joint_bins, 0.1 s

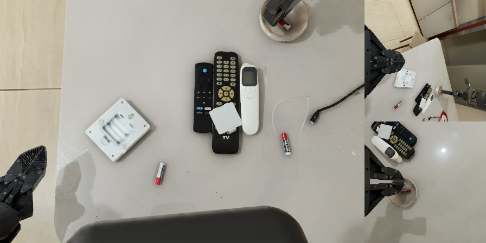R joints -91 -30 101 -69 -95 76 -2, 500 -200 73, -1 0 -100, 64 -77 -1, 10. L joints 80 30 18 -146 13 1 -7, 225 224 126, 80 -36 -47, -45 -89 -9, 0. Camera 147 5 869, 18 -3 -98, -1 -100 2

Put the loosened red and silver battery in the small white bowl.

128 129 131 131 134 125 136 5 128 128 128 128 128 128 128 0
